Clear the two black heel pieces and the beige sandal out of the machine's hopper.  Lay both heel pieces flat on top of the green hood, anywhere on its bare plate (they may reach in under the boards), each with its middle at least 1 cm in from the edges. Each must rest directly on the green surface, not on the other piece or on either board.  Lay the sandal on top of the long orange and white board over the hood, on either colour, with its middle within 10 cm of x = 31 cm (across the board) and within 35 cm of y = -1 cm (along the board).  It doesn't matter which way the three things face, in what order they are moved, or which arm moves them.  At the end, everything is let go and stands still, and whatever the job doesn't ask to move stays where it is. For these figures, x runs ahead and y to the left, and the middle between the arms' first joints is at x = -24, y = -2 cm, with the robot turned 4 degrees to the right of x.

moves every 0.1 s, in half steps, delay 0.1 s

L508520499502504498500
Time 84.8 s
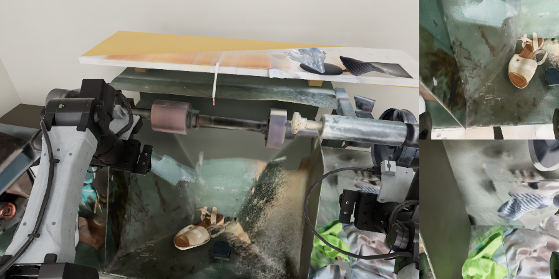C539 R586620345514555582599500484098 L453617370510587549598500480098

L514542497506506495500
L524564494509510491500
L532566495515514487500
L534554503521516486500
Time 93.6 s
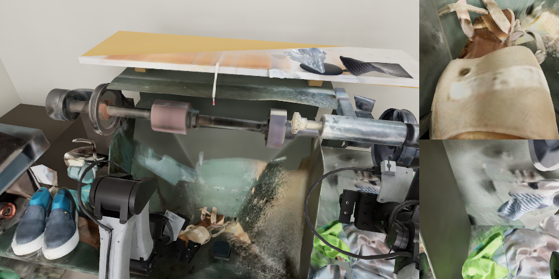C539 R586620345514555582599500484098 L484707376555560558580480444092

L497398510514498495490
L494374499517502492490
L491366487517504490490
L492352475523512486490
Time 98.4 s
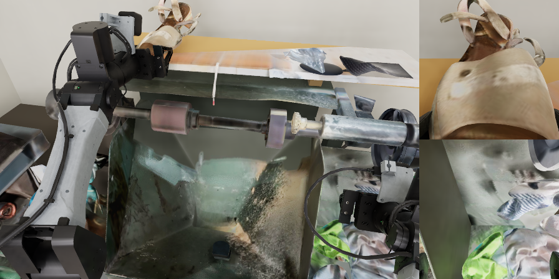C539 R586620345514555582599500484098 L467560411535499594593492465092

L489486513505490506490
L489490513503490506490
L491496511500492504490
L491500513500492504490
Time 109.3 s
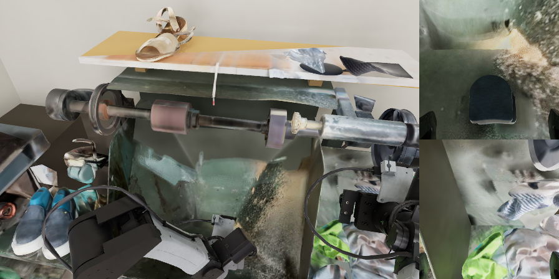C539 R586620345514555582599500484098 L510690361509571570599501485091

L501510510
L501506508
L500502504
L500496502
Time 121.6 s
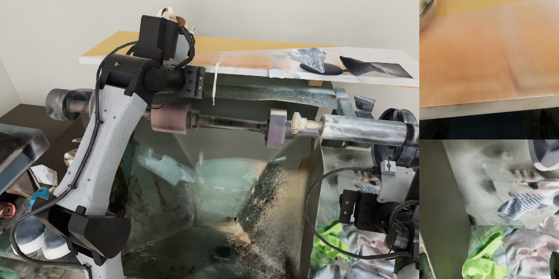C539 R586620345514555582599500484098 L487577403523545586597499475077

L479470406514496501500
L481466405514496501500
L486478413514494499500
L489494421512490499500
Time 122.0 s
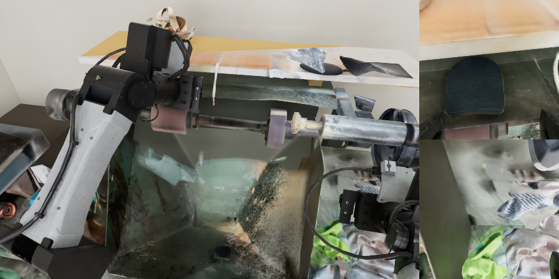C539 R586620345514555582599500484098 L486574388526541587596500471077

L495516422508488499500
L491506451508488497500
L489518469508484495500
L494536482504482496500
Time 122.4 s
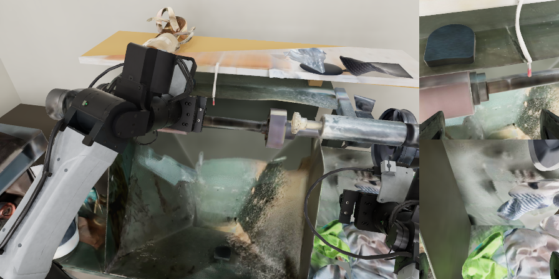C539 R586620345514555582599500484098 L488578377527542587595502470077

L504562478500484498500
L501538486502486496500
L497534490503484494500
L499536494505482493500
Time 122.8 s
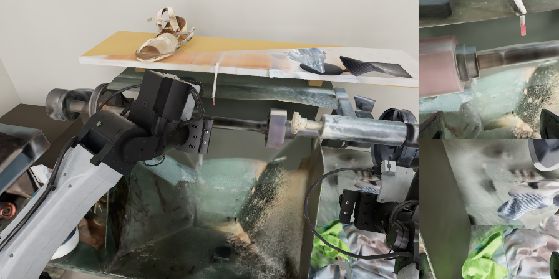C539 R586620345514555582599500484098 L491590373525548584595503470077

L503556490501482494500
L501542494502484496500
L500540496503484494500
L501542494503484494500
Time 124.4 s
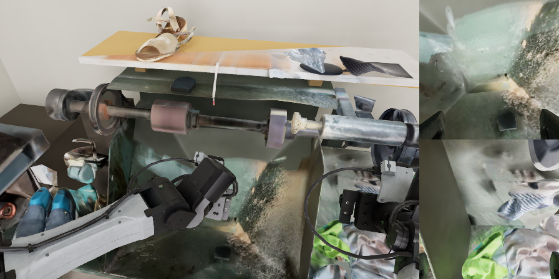C539 R586620345514555582599500484098 L502634363518562576597502476079

L505570491502486498500
L502554496504486498500
L504552498504486498500
L504556496504486496500
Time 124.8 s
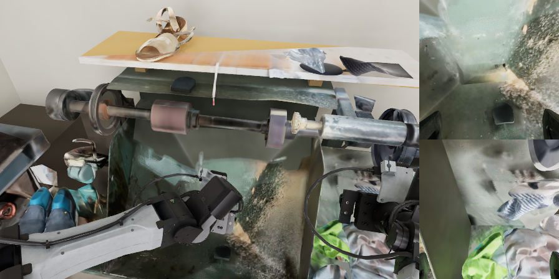C539 R586620345514555582599500484098 L504646360517565574597501477082

L505570491502488498500
L499556494504488500500
L504554496504488498505
L506556495506486495505
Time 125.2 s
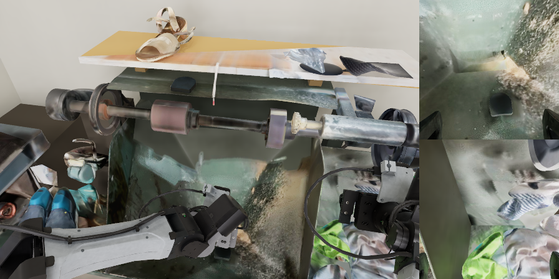C539 R586620345514555582599500484098 L506657358516568572597501477084

L507572493504486498500
L500558496504488500500
L502552498506488497500
L504554500506488495500
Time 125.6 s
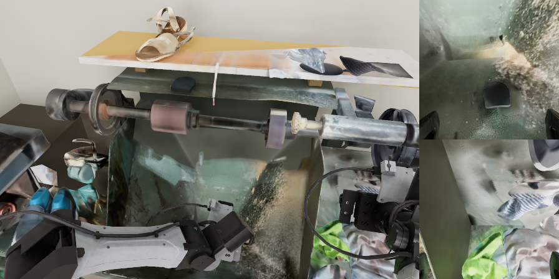C539 R586620345514555582599500484098 L508669355514571569598502479086

L508572495504488498500
L500558498504488500500
L501548508508490497500
L502538518510490495500
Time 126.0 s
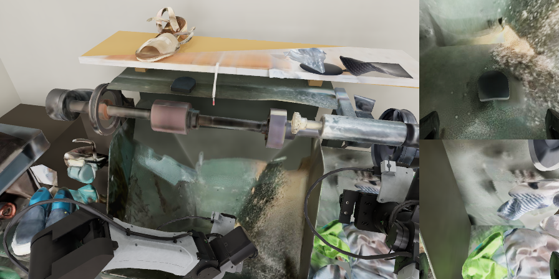C539 R586620345514555582599500484098 L510680353512573567598502480086

L500544522510490497500
L496542520508492499500
L494530521508492497500
L492514517510492497500
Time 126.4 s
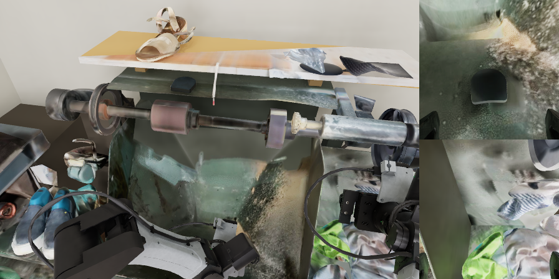C539 R586620345514555582599500484098 L511688355512573568598501481086

L491512515508494497500
L489512515508494499500
L487516515506494501500
L485518515506496503500
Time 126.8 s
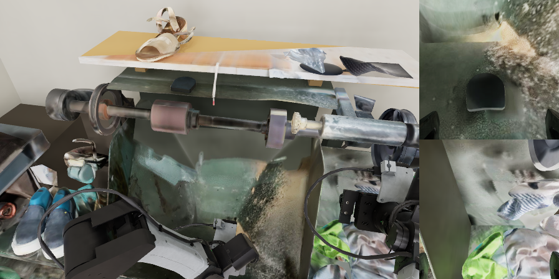C539 R586620345514555582599500484098 L512689357513572569598499482086

L485518513504496504500
L485518513505496506500
L485514509505496506500
L485508507507496505500
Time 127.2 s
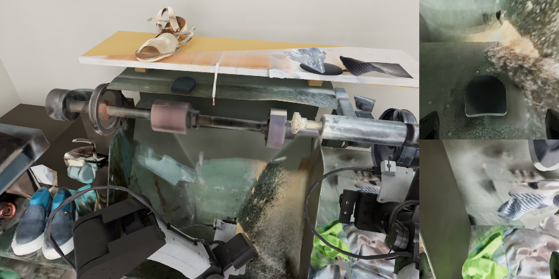C539 R586620345514555582599500484098 L512692358513572568598499483086

L484502505506496503500
L482500506506496503500
L480502504505496506500
L480504504505496508500
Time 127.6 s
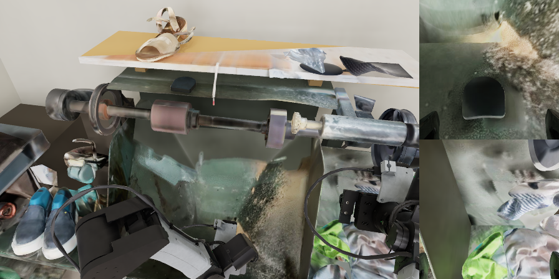C539 R586620345514555582599500484098 L513692358514571569598498482086

L480504504505496508500
L480502504505496508500
L480502504505496508500
L480502504505496506500
L480502504505496506500
L480502504505496506500
L478502504505496508500
L480502504505496508500
L482502504505496506500
L482500504505496506500
L482500504505496506500
L482500504505496506500
L482500506505496506500
L482500506505496506500
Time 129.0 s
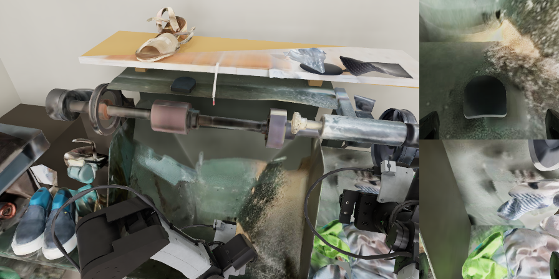C539 R586620345514555582599500484098 L512693358513571569598499482086

L484498505505496506500
L488496505504498504500
L488496505504498504500
L488496505504496504500
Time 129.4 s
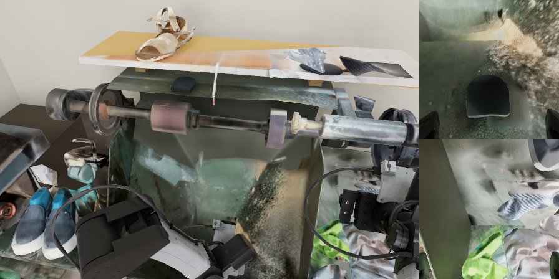C539 R586620345514555582599500484098 L512693358513572569598499482086

L490496503504496504500
L492496503504496504500
L490496503504496504500
L490496505504496504500
L490496503504496504500
L490496503504496504500
L492496505504496504500
L492496503504496504500
L493510511504496504500
L494524519504496504500
L496538526506496503500
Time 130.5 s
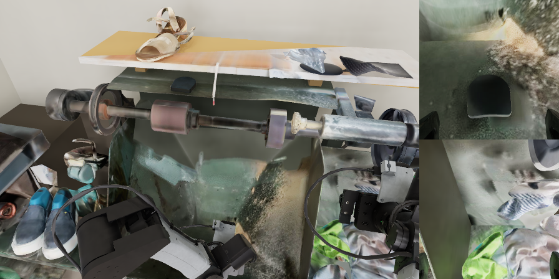C539 R586620345514555582599500484098 L512695359512572569599500483086

L499542530506496501500
L502526524506496499500
L504520522506498497500
L508514521506498497500
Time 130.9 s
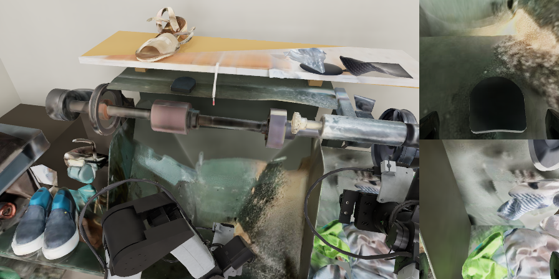C539 R586620345514555582599500484098 L511701362509572569599502484086

L508518519
L506518518
L510510517
L512508519506498495500
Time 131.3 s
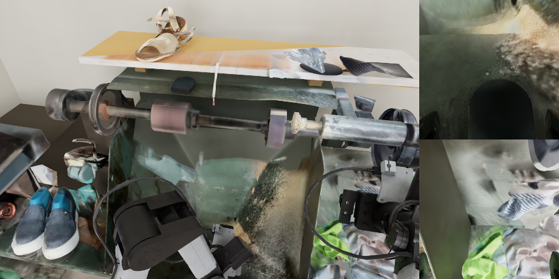C539 R586620345514555582599500484098 L510705363508572569599503485086

L514508517
L514508517
L509508515
L505506510
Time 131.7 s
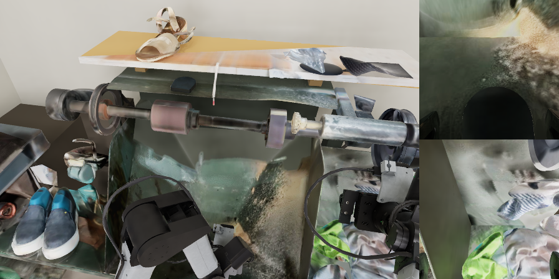C539 R586620345514555582599500484098 L512707365510570571599501486086

L503504506
L502502504
L502502502
L502502502
L502502502
L502502502
L502502502
hold
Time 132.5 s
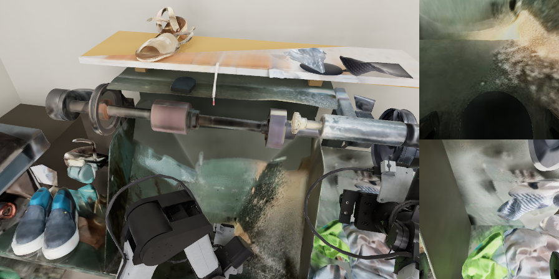C539 R586620345514555582599500484098 L512707366510570571599501486086

hold
hold
hold
L498502500498500502494
L498502500498500502494
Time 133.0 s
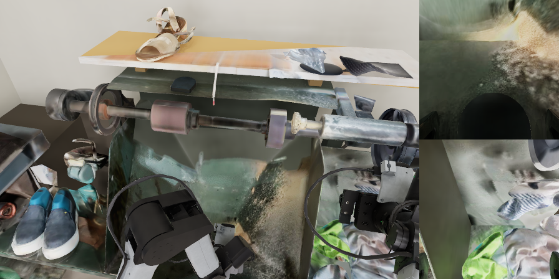C539 R586620345514555582599500484098 L512707366510570571599501486084

L498502500498500502488
L496502500500500502488
L496502498500500502488
L496502498500500502488
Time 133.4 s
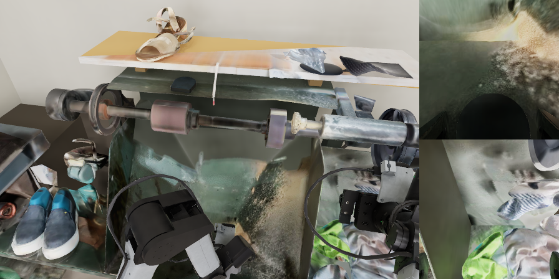C539 R586620345514555582599500484098 L513707366509570571599501486068

L496502498500500502488
L496502498500500502488
L496502498500500502488
L496502498500500502488
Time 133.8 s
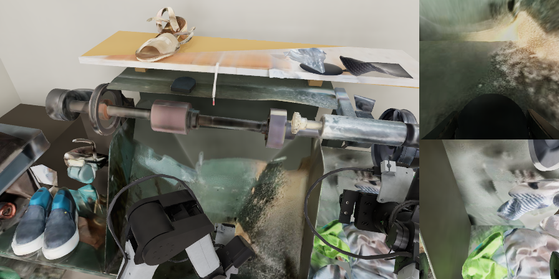C539 R586620345514555582599500484098 L513707366510570571599501486053

L496502498500500502488
L496502498500500502494
L496502498498500502494
L496480500500500502494
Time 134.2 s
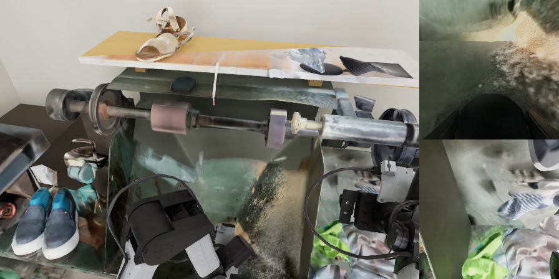C539 R586620345514555582599500484098 L513707366509570571599501486053

L496458502500500502504
L493424507
L493392511
L487366515508500495500
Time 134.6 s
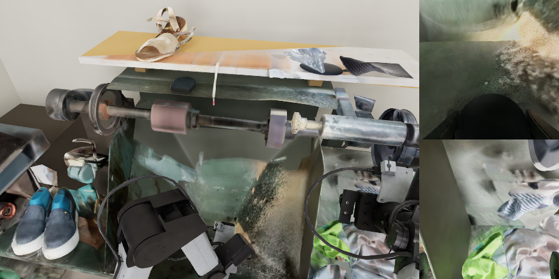C539 R586620345514555582599500484098 L511700366508571570599503486053

L477358512510500495500
L463362507510502499500
L454362506510502501500
L452360506510502501500
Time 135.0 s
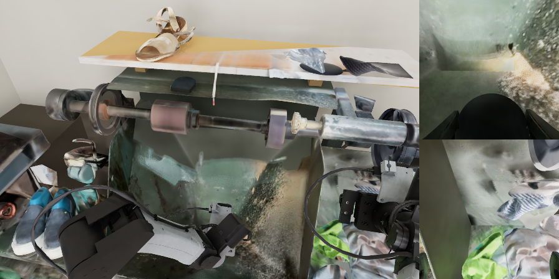C539 R586620345514555582599500484098 L507679368510566574599500486053

L454356506512502501500
L454356504512502501500
L454358502512504501500
L452358500512504501500
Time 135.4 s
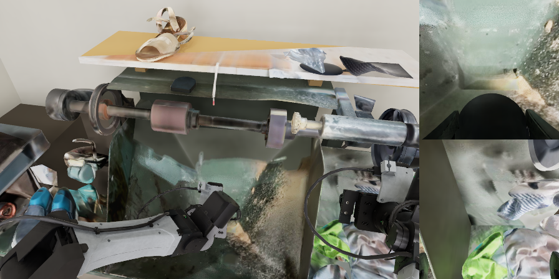C539 R586620345514555582599500484098 L501657370511560579599500486053

L452358500512504501500
L452358500512504501500
L452358500512504499500
L450358501512506499500
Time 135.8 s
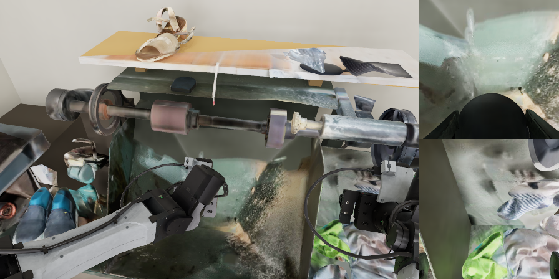C539 R586620345514555582599500484098 L494636372511555583599501486053

L448358499514506499500
L448356499516508497500
L447356497516508497500
L447356497516510497500
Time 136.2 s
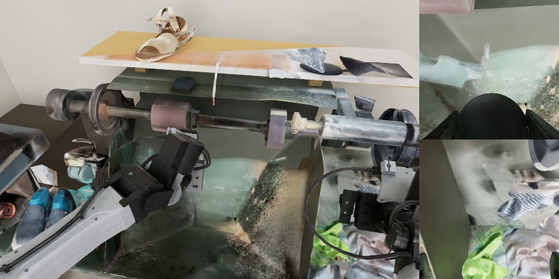C539 R586620345514555582599500484098 L485614374511549586599502487053

L449356497518510496500
L452360498518510496500
L454366500516512497500
L456368504516512497500
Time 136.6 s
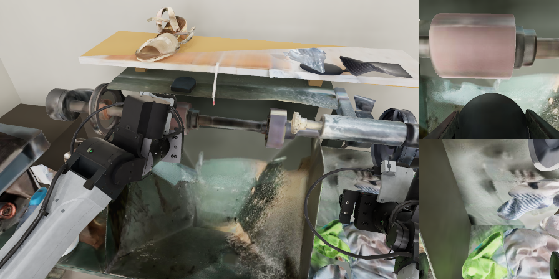C539 R586620345514555582599500484098 L475592376511542590599501488053

L458368504516514497500
L464382525514516497500
L468398549512516497500
L486444568504516498500
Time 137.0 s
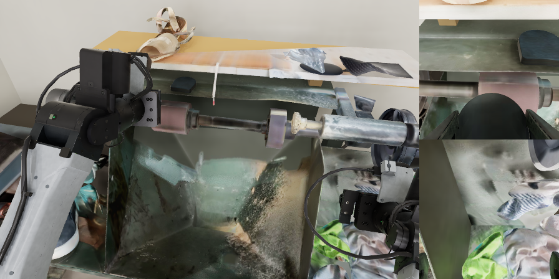C539 R586620345514555582599500484098 L464573383509536593600500490053

L505482572498518498500
L514500565496516498500
L514490539502514496500
L511478529506510495500
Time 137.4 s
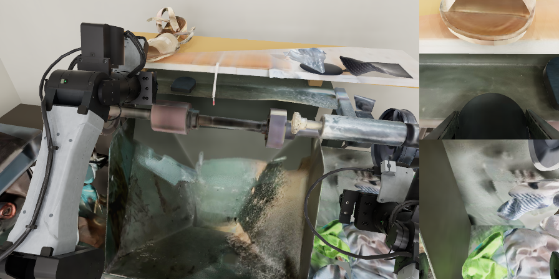C539 R586620345514555582599500484098 L463577397513543589599500486053

L510474523508508497500
L510474525508506497500
L509482527506506497500
L506482518506504497500
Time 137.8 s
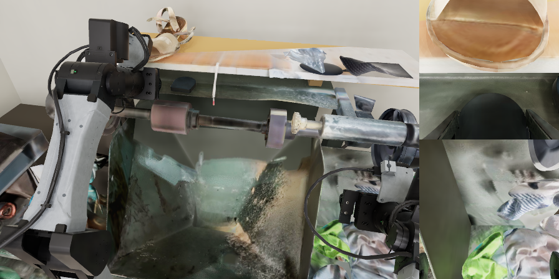C539 R586620345514555582599500484098 L464577402514544589599500485053

L505482512504504498500
L507484509504504498500
L505488512
L505490510504504498500
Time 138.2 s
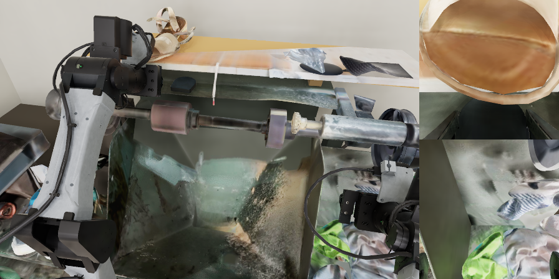C539 R586620345514555582599500484098 L464577405514545588599500485053

L507492511502504496500
L505494514
L505494510
L504494500
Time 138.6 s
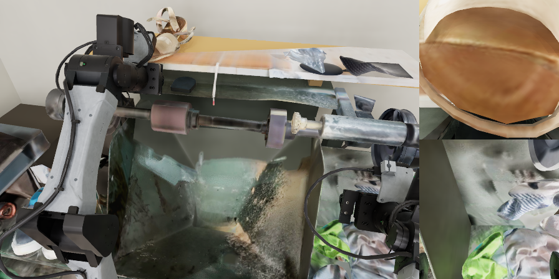C539 R586620345514555582599500484098 L465577407514545588599500484053

L504494498
L504494498
L504494500
L504494498
L504494498
L504494500
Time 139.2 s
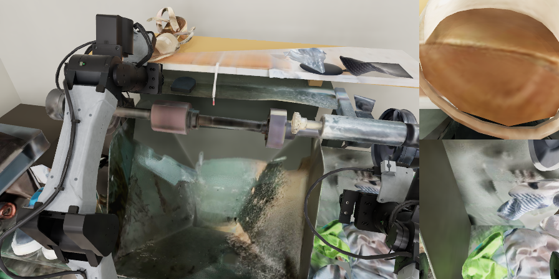C539 R586620345514555582599500484098 L465577407514545588599500484053

L504494500
L504494500
L504494498
L504494498
L504494498
L504494498500502498525
L504494498500502498525
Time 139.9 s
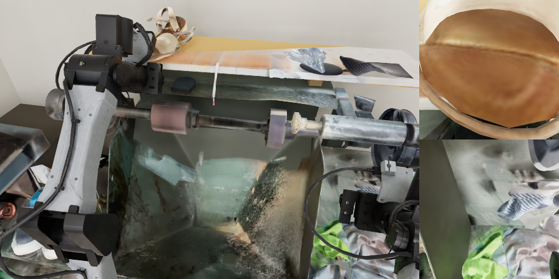C539 R586620345514555582599500484098 L465577408515545588599499483061

L504494498502502498517
L502494496
L502494496
L502494496
L498488478504500500500
L497480462506502499500
L492474434510502499500
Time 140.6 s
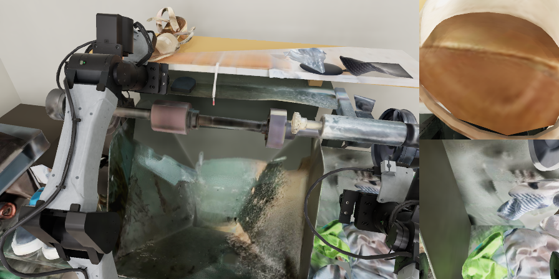C539 R586620345514555582599500484098 L465577407515545588599499483077

L488466413512502499500
L489464419514502499500
L493464428514502499500
L497474442514502499500
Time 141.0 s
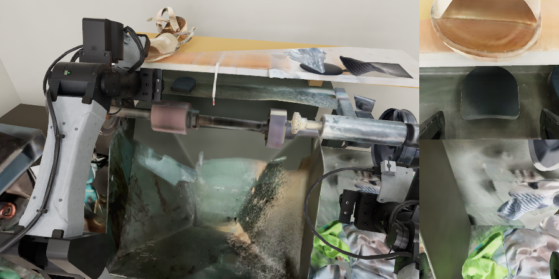C539 R586620345514555582599500484098 L463575396515543589599500483077

L499480450512502499500
L500478456514502499500
L501468462516502499500
L501466472516502499500
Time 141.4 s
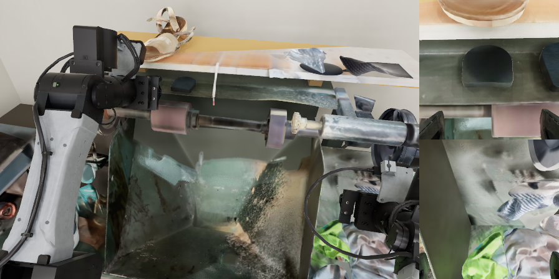C539 R586620345514555582599500484098 L462577390515543589599500483077

L502466478516502499500
L504470478514502499500
L504474476514502499500
L503470472514502499500
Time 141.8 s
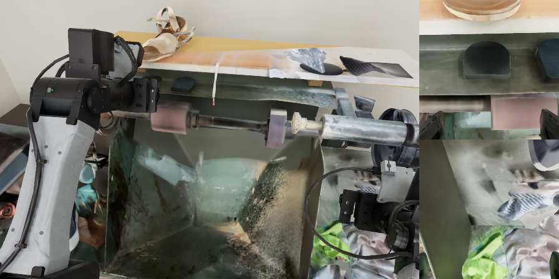C539 R586620345514555582599500484098 L462576388515543589599500483077

L501470470516502499500
L502468476516502499500
L502472482514502499500
L503470488514502499500
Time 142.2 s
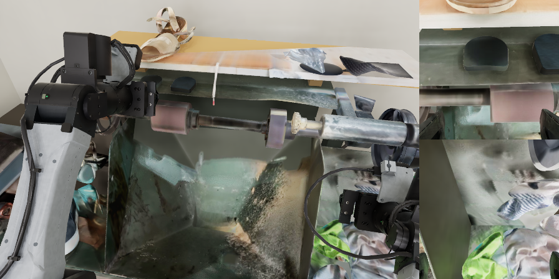C539 R586620345514555582599500484098 L462576385516541590599500483077

L503472492512502499500
L505472491512502499500
L505472491512502499500
L505472491512502499500
L503472492512502499500
L503472492512502499500
L501474492512500499500
L503472492512502499500
L501474492512500499500
L501474492512500499500
L501474492512500499500
L501476492512500499500
L501476492510500499500
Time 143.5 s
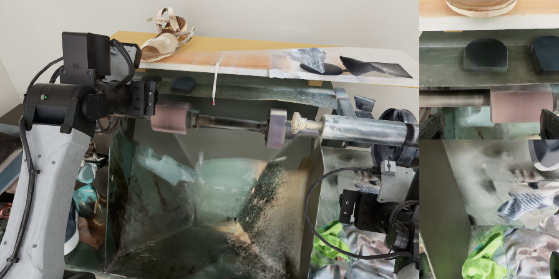C539 R586620345514555582599500484098 L462575385516541590599500483077

L501478492510500499500
L501478492510500499500
L501478492510500499500
L501478492510500499500
L501478492510500499500
L501478492510500499500
L501482492508500499500
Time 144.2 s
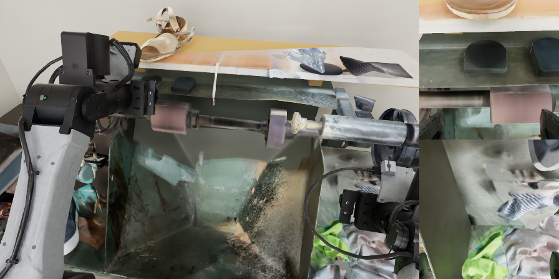C539 R586620345514555582599500484098 L462574384516539591599500483077

L502488496
hold
L500502504
L498502504
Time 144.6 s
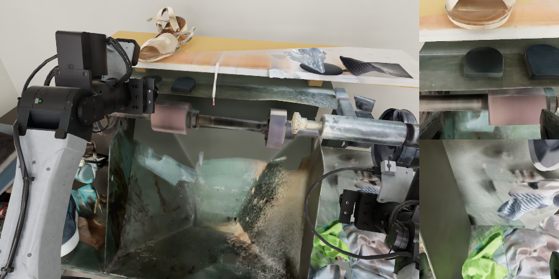C539 R586620345514555582599500484098 L462572383516536592598500482077

L498504504
L498504504
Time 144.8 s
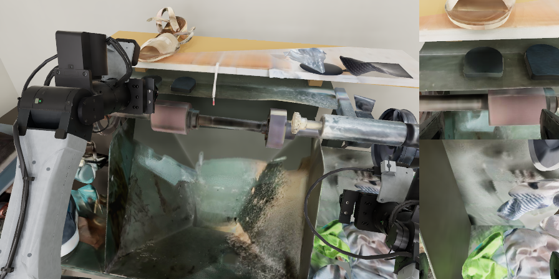C539 R586620345514555582599500484098 L462572383516536592598500482077

done
